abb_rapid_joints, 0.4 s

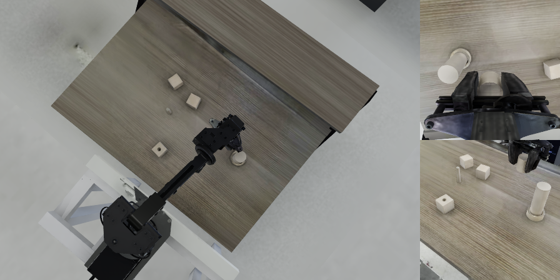R joints -5 9 7 3 75 0, 327 -18 118, -2 2 -100, 11 99 2, 28. Camera 226 -54 1007, 8 7 -99, 64 -77 0
MoveAbsJ [-4.8,8.8,6.9,2.7,74.6,0.4], vmax, fine, tool0;
g_MoveTo 28.4;

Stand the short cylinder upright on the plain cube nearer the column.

MoveAbsJ [12.3,18.3,0.3,2.0,70.8,-1.5], vmax, fine, tool0;
g_MoveTo 18.2;
